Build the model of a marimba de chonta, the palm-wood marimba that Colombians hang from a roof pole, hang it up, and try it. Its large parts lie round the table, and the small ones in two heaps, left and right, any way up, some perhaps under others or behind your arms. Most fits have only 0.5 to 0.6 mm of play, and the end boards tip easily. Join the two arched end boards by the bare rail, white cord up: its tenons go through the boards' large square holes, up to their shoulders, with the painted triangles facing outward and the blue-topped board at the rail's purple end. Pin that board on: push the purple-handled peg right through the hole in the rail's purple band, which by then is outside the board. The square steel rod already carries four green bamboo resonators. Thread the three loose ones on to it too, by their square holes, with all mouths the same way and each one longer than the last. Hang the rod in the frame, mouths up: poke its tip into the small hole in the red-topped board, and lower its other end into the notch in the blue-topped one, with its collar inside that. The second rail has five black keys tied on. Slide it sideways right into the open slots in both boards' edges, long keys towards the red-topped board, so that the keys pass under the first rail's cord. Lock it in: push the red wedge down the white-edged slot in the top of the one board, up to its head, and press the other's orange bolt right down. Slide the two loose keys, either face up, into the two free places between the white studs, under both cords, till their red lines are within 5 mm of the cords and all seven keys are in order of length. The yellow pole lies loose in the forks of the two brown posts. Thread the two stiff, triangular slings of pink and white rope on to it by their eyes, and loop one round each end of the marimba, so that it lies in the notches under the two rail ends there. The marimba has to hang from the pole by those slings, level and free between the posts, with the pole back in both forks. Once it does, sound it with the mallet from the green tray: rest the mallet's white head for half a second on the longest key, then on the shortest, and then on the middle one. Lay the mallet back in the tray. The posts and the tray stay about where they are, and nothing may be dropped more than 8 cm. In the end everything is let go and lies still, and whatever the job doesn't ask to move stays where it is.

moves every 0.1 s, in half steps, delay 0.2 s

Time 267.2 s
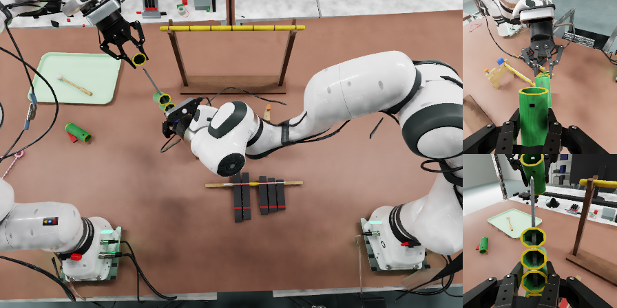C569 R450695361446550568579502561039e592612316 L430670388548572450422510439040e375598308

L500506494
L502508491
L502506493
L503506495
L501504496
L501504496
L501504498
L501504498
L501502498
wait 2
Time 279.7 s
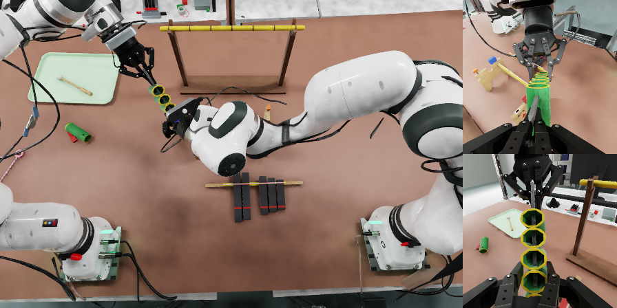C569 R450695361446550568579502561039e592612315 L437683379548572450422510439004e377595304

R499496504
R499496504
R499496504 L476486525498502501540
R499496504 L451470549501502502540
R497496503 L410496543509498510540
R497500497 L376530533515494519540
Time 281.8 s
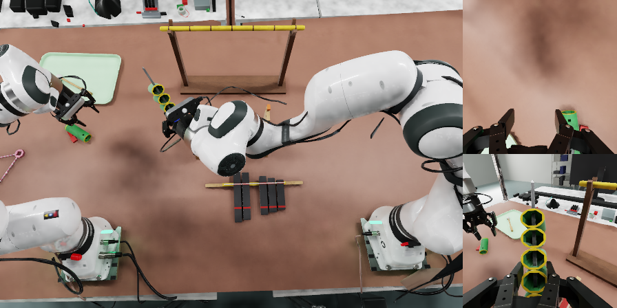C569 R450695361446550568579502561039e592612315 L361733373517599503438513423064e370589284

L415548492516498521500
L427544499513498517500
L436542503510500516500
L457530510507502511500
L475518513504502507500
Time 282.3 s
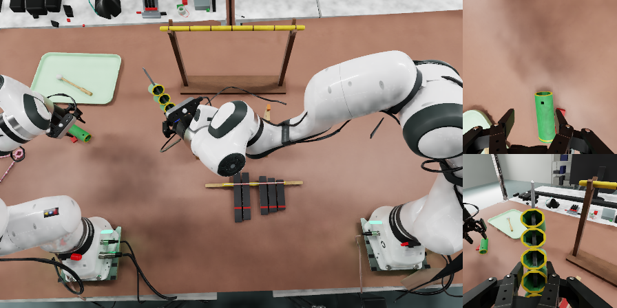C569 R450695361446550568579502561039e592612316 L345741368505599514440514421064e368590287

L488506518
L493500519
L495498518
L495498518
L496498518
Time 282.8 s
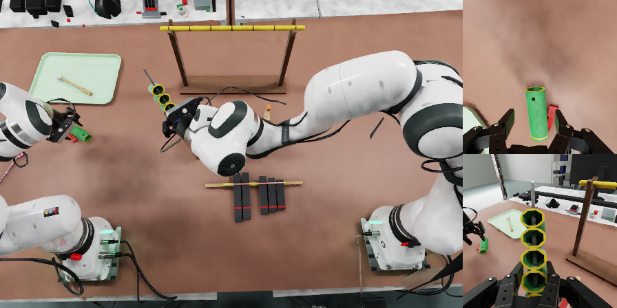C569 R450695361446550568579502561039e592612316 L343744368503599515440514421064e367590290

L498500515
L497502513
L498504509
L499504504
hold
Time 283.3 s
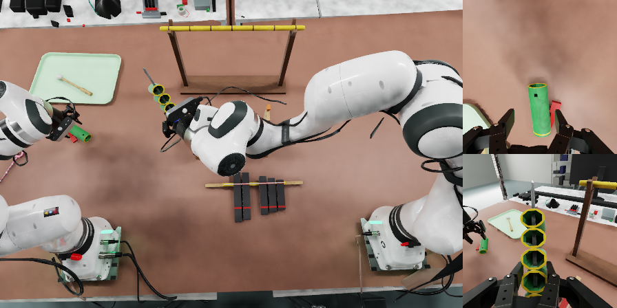C569 R450695362446550568579502561039e592612316 L342743370502599516439514422064e366591290

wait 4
L502498499
L502498499
L504498499
L504498499
L509512495487492499500
L513528494475486500500
L517542493466480499500
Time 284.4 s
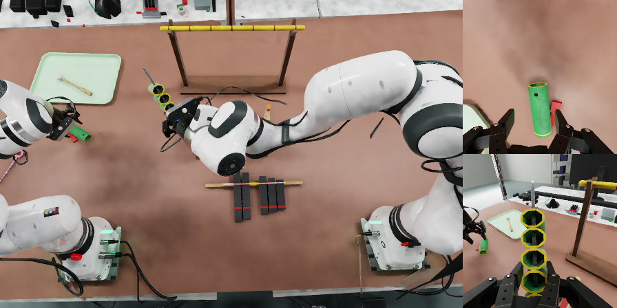C569 R450695362446550568579502561039e592612316 L342744370501599515439513422064e366591292

L516552498464480497500
L511544501475486499500
L505544503483490498500
L500542500489494499500
L499532496491496498500
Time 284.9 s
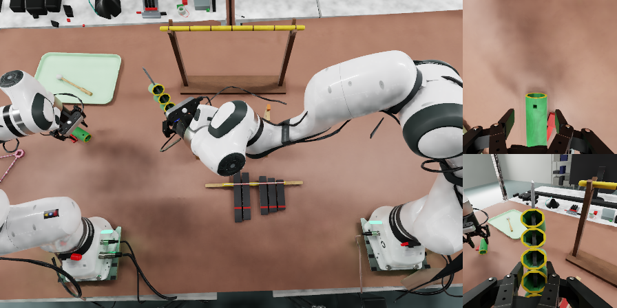C569 R450695362446550568579502561039e592612316 L345750369501600499447500415064e365594298

L499526498496498499494
L500522500498498499494
L501518502498498501495
L501520502
L501520504
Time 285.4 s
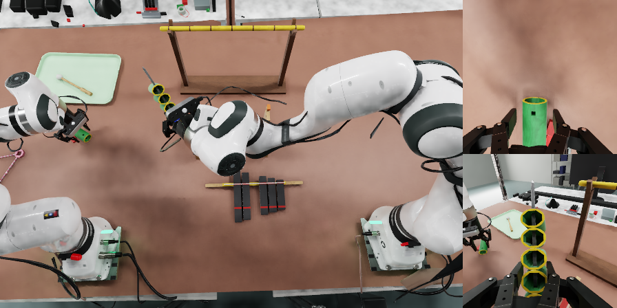C569 R450695362446550568579502561039e592612316 L345755368501600496448497414058e364596303

L501522504
L501524504
L499518504
L499514504
L499508504
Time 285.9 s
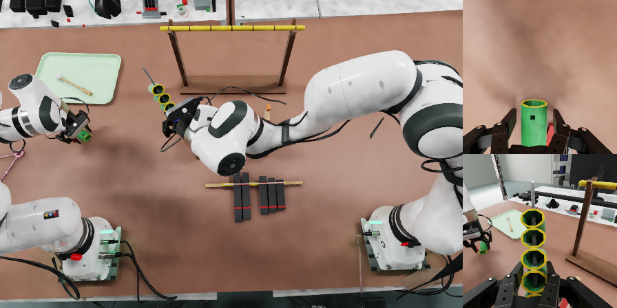C569 R450695362446550568579502561039e592612316 L345758368501600496448497414058e363597306

L501506504
L501504502500500500460
L501504502500500500460
L501504502500500500460
L501504502500500500460
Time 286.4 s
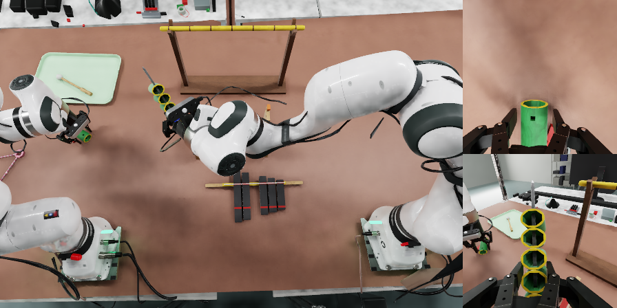C569 R450695362446550568579502561039e592612316 L345758368501600496448497414040e363598306

L501504502500500500460
L501504502500500500461
L501504502
L501504502
L501504502
L501504502
L501504502
L501504502
L501504502
L501504502
L501504502
L501504502
L501504502
L501504502
L501504502
L501504502
L501504502
L501504502
L501504502
L501470502
L502434501
L515396502497502497490
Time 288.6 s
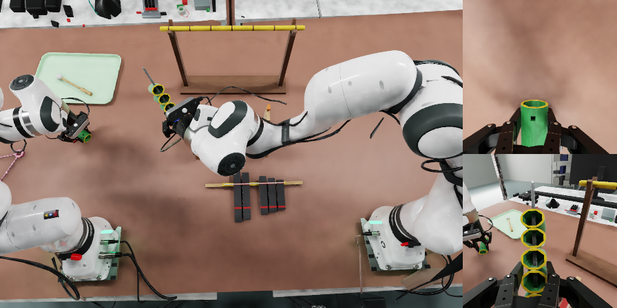C569 R450695362446550568579502561039e592612316 L345758369501600496448497414040e363597305

L531362500494504493490
L566338505490508484490
L598332509487510476490
L622336513485512469490
L631344516484516465490
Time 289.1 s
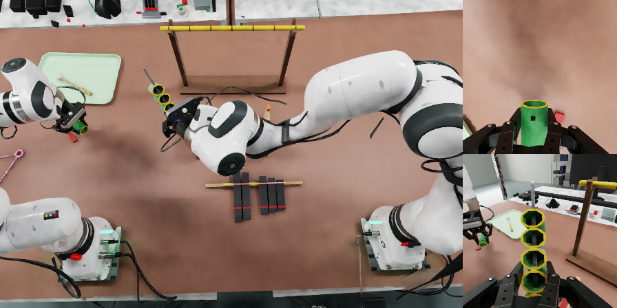C569 R450695362446550568579502561039e592612316 L350741373504599491447494415040e366593297

L631352518482518463490
L630356523481520462490
L631358525483520461490
L633356526483520459490
L634358528483520459490
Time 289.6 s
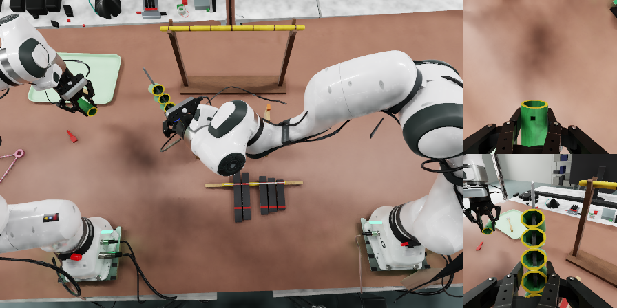C569 R450695362446550568579502561039e592612316 L372716378520595478440494420040e370590290

L634360530483522459490
L634364534480522458490
L634364534480522458490
L630366535480520458490
L625368534481520460490
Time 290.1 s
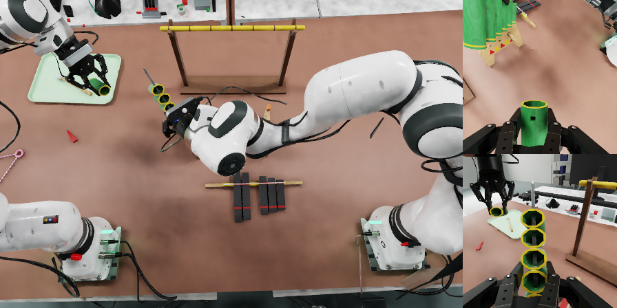C569 R450695362446550568579502561039e592612316 L395693384534587464432497427040e372592296

L616374531481518462490
L609378528484516465490
L597386523485514467490
L588392520485512469490
L579404510488512472490
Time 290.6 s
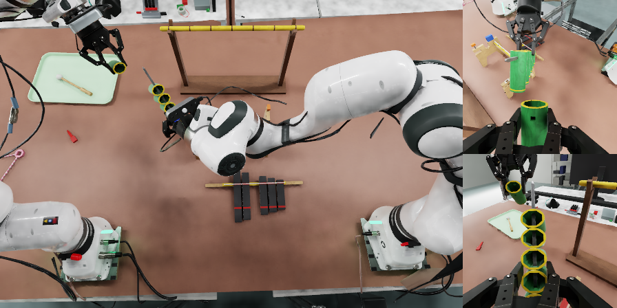C569 R450695362446550568579502561039e592612316 L414675390544576452425502433040e372598308

L571416503491510473490
L563440489494508479490
L555458475495508483490
L545470467496506485490
L540474464498504486490
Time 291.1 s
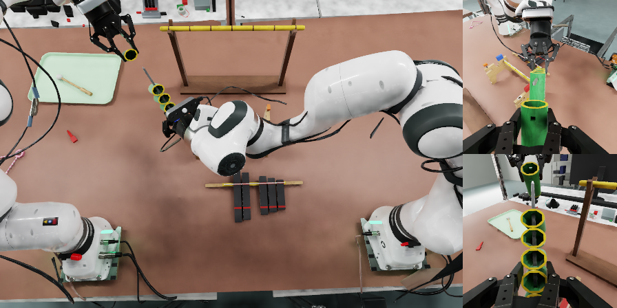C569 R450695362446550568579502561039e592612316 L425669393548569446423504437040e373602315

L534474464498502486490
L530476465500502485490
L527470470500500485490
L524466473502500485490
L520460476503500487490
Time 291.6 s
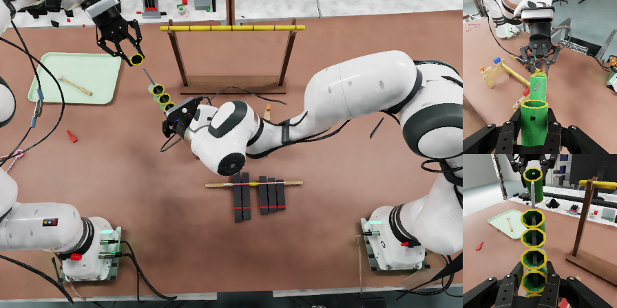C569 R450695362446550568579502561039e592612316 L427672391547568444422503437040e374602316

L521458478505500486490
L519458478505502486490
L521458478505502486490
L513464478503502489490
L505472480504502493490
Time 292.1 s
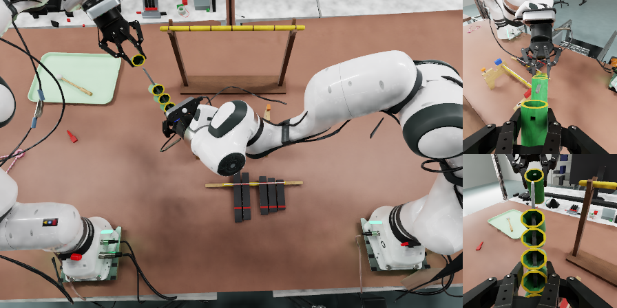C569 R450695362446550568579502561039e592612316 L429670390550567444423504437040e374602315

L498482486503502495490
L496492493
hold
L499504502
L501504504
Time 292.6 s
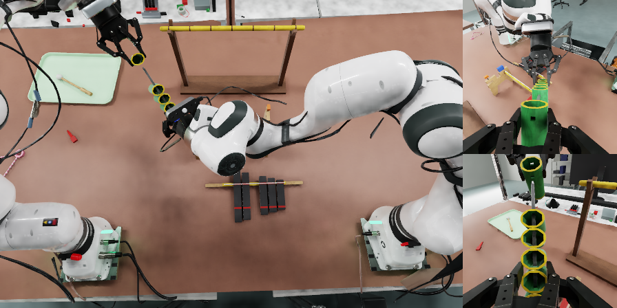C569 R450695362446550568579502561039e592612316 L430666387551566445422508438040e374599311

L503502505
L503502505
L502502508
L502502508
L500502508
L500502508
L500502508
L500500508
L502498506
L501498504
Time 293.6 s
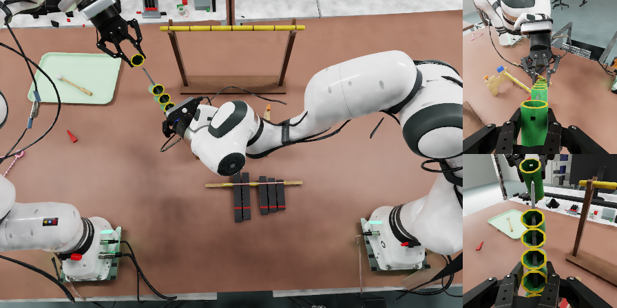C569 R450695362446550568579502561039e592612316 L430667387551566445422508438040e374600311

hold
hold
hold
hold
L501500496
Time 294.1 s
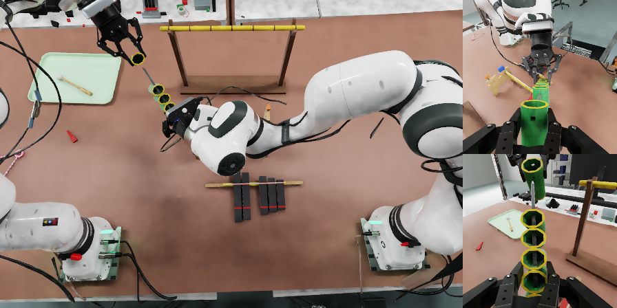C569 R450695362446550568579502561039e592612316 L430667388551566445422509438040e374600312

L501502496
L503504495
L505504495
L505506495
L505506495
L505506495
L503506495
L503506495
L501506496
L501506496
L501506496
L501504496
L501504498
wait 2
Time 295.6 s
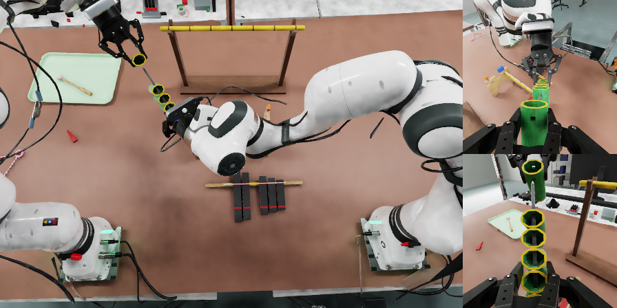C569 R450695362446550568579502561039e592612316 L431668387551565444422508438040e374600312

hold
L501496498
L501496498
L499496498
L498496499
L498496499
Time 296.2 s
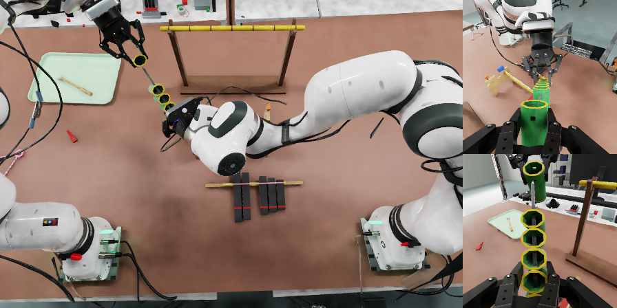C569 R450695362446550568579502561039e592612316 L431668387551566445422508438040e374600312

hold
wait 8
L499502498
L501502496
L501502496
L499502496
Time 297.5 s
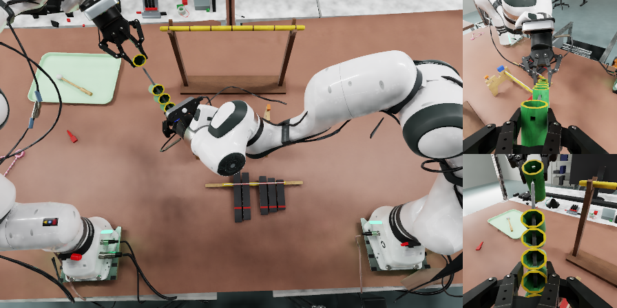C569 R450695362446550568579502561039e592612316 L431668387551566445422508437040e374600311

hold
hold
hold
hold
hold
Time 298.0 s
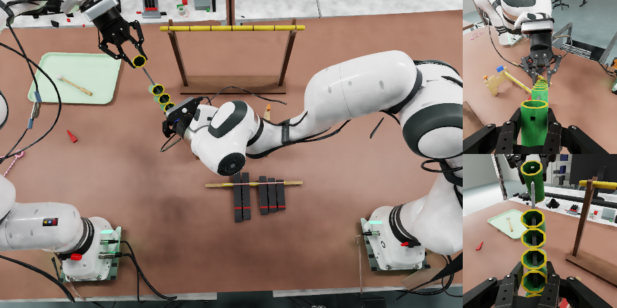C569 R450695362446550568579502561039e592612316 L431668386551566445422508437040e374599311

hold
L502500499
L503500497
L503500495
L503502495
L503502495
L505504495
L505504495
L505504495
L505504495
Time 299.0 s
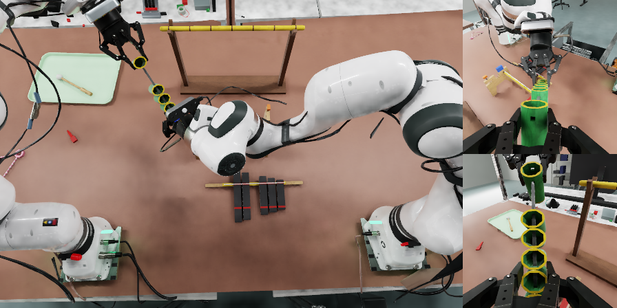C569 R450695362446550568579502561039e592612316 L431668386551566445422507437040e375599310

L505504495
L503502497
hold
hold
hold
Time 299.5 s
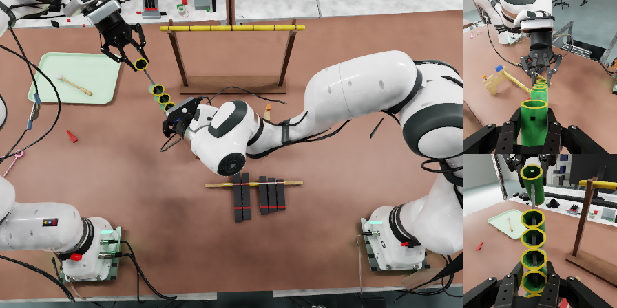C569 R450695362446550568579502561039e592612316 L432669385551566445423507437040e375599310

L504502499
L505508497497498497490
L507512494
L509514494
L508514492
L510514491
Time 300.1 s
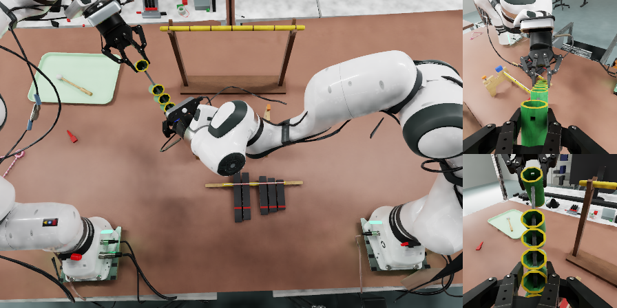C569 R450695362446550568579502561039e592612316 L432671384552565444423507437040e375598310

L511514489
L513514486
L513514486
L513512486
L510508491
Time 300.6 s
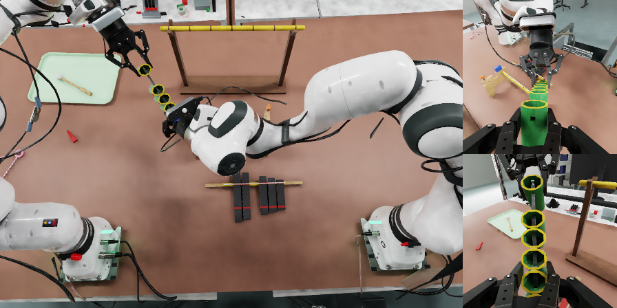C569 R450695362446550568579502561039e592612316 L434674382552565444423507436040e375598309

L510508491
L510508491
L510506491
L509504494
L505500497
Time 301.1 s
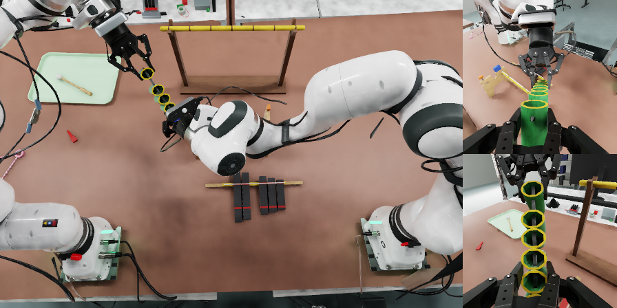C569 R450695362446550568579502561039e592612316 L435676381552565445423507436040e376597308

L505498497
L504498499
L504498499
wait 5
L505502497
L507504494
L508508492
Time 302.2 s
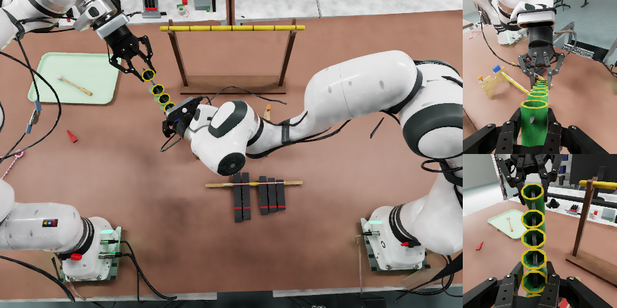C569 R450694362446550568579502561039e592612316 L435676380552565445423507437040e376597307

L510510491
L508510492
L508510492
L508510492
L508510490
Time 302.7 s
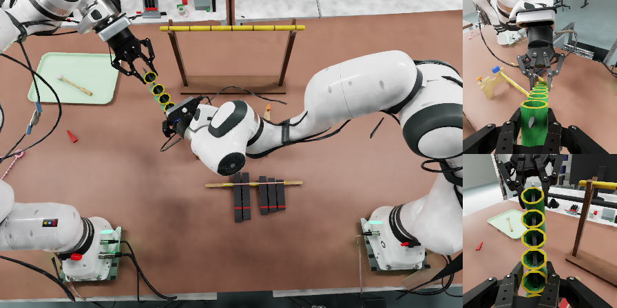C569 R450695362446550568579502561039e592612316 L437677379552565444423507437040e376597307

L506508492
L503504495
hold
hold
hold
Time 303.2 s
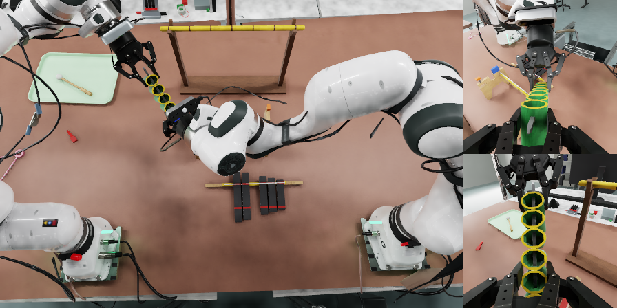C569 R450695362446550568579502561039e592612316 L438679377552565444423507436040e376596306

hold
L500502500498500501514
R498500499 L500502500498500501512
L488484516500500500512
L475468532501500502506
L454454546501500502512
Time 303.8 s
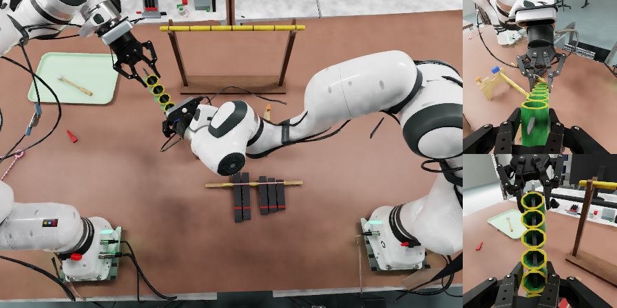C569 R450695361446550568579502561039e592612315 L438678378553565445423508436052e376596306

L439444556499500502512
L413452553497498505512
L393464550496498507500
L403490539501480520500
L419510528505466534500
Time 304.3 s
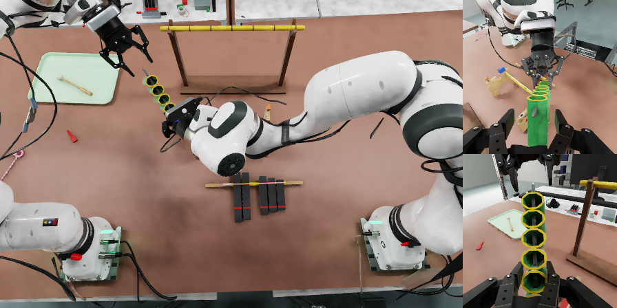C569 R450695361446550568579502561039e592612315 L430668384555565448425511434064e374596305

R525486510495494491490 L450524514511450547500
R550472516490486484490 L472528497515440554500
R574458521484478478490 L487530481518434557500
R596448524483474474490 L492532469518430559500
R612458522483472474490 L495534466518428557500
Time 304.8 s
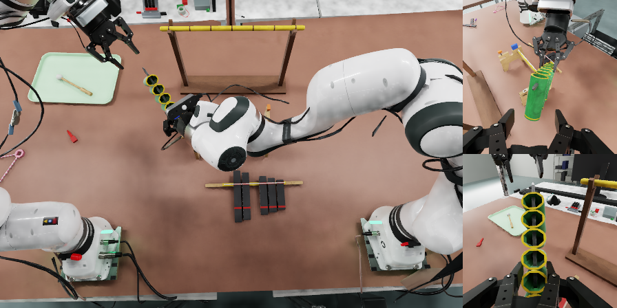C569 R452693363446556563576501565039e596610316 L423671390553579469447502415064e374592294

R616472514482472472490 L494536469515426554500
R616492508482472472490 L495536474511424549500
R613504505482472472490 L495536481508422545500
R609514506482470472490 L496536485503420541500
R607518506483470474490 L499532488500418537500
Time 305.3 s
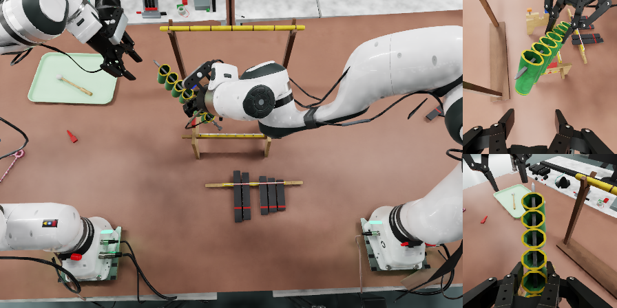C569 R470687369449573545564498577039e610602316 L426677385535594497493500400064e378588273

R606518511481472474490 L500530492496416532500
R605520513483474474490 L501528496495416528500
R601520512481472474490e568500521 L499526498494414524500
R592520510477472475490 L498524501494414522500
R582528511478472479490 L499524502491414521500
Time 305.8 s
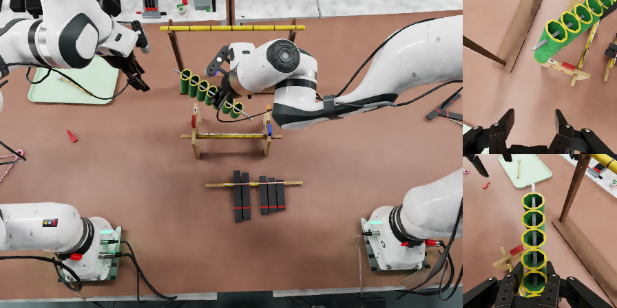C569 R489690373458587527549496587039e623600319 L431684380516598506546498411064e382588266

R571536510476474482490 L503524503491416519500
R547546506480480489490 L505526505488416516500
R528554503484486494490 L510528506485416514500
R508558498487492499490 L512528507481416513500
R499564498492494502490 L515526510480416510500
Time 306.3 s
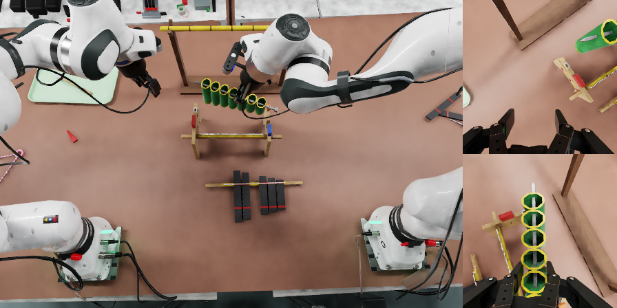C569 R504698376469594513536499593039e630602324 L433690376504600505587499450064e385588267

R493572498497496503490 L520522513479416506500
R489574499 L521522515478416504500
R489552499 L521522515478416504500
R489530499 L522522513478416502500
R490510501 L526520512479416498500
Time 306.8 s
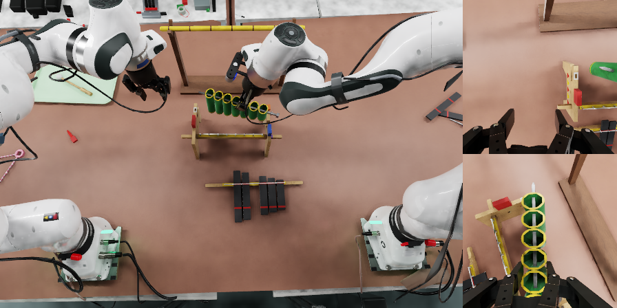C569 R505711375470595508534503594039e629606329 L437697373503600494600498509064e385589275

R491500505 L529520509478416494500
R493500504 L533518506475416486500
R493500504 L533518506476416482500
R495502503 L531520506477418475500
R498504501 L526524505478420471500
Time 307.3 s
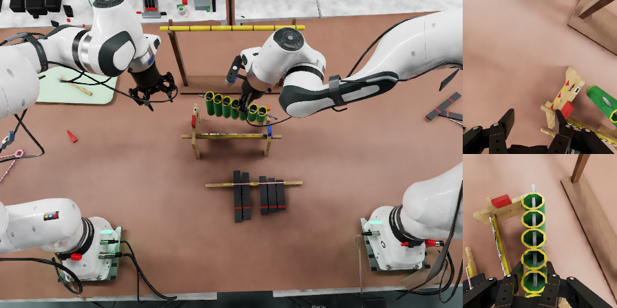C569 R504711376468595508533503594039e629607331 L441701370513598485583497555064e384589281

L522524504477422467500
L518522504478424465500
L515518502478428465500
L515516500480430464500
L514512498483438467500
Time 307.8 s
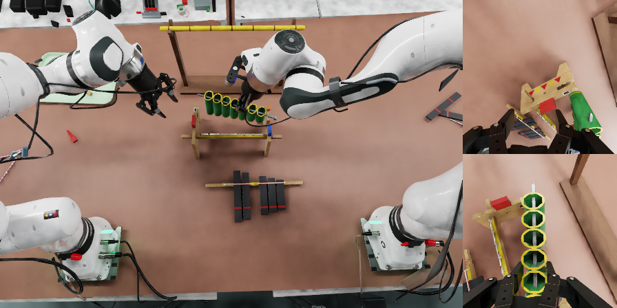C569 R504712376468594509534503594039e629608331 L447707369545588484545493589064e382589282

L514510496485444469500
L520512497488454472500
L528518497491460475500
L537524500496474485500
L548528501498488492500
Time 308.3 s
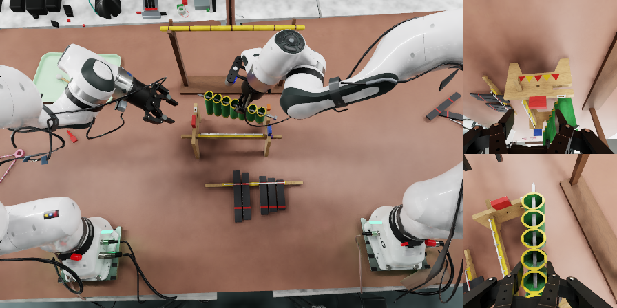C569 R504712376467594509534503594039e629608331 L450712368567574497505499600064e382589281

L543518505
L538508508
L528502513500504494500
L525498516500504494500
L525496516500504494500
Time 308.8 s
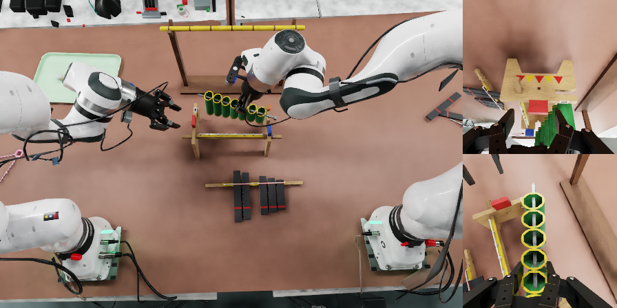C569 R504712376467594509534503594039e629608331 L453716366568573501499500600064e383589282

L525496516500504494500
L523496517501504496500
L520496513
L512498507
L505500503
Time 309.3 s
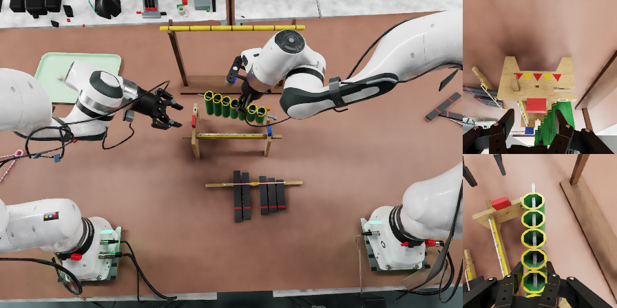C569 R504712376467594509534503594039e629608331 L455716368570572500500500600064e382589284

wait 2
L497498497
L497498497
L497498497
L495498497
L495498497
L495498497
L495498497
L511512495
L523522494
L531530494499500498500
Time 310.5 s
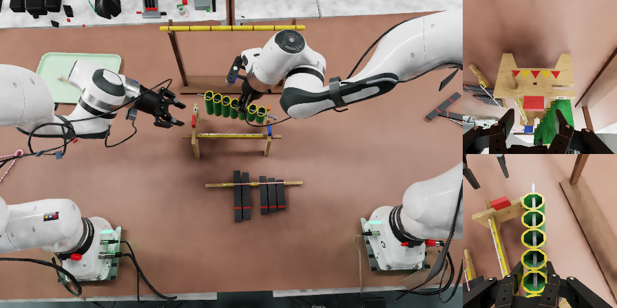C569 R504712376468594509534503594039e629608331 L456716369570571500501499600064e382590286

L534534495
L533534499497498495500
L532532504497498495500
L529524507498498494500
L529520509498498494500
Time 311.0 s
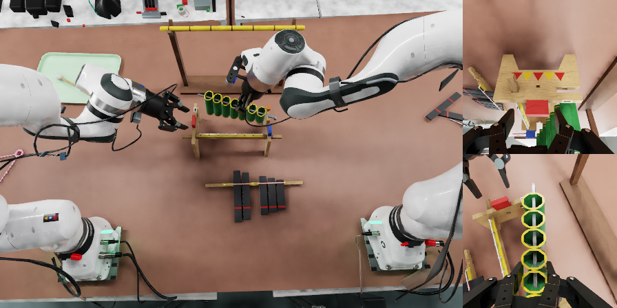C569 R504712376467594509534503594039e629608331 L460720367569573499502499600064e382591289

L529518509498498494500
L529518509498498494500
L529518509498498494500
L525516510498498494500
L521512509498496492500
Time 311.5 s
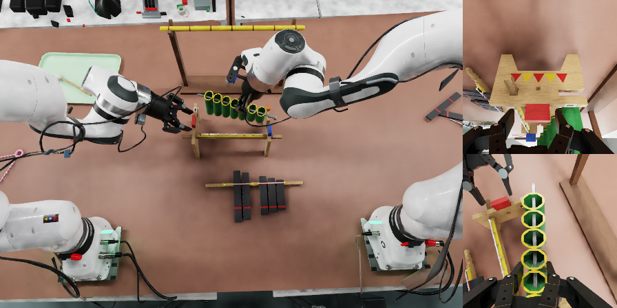C569 R504712376467594509534503594039e629608331 L462723366569573499502499600064e382592293

L517508510498496492500
L515508508498496494500
L513506509
L513506509
L512506507499498496460
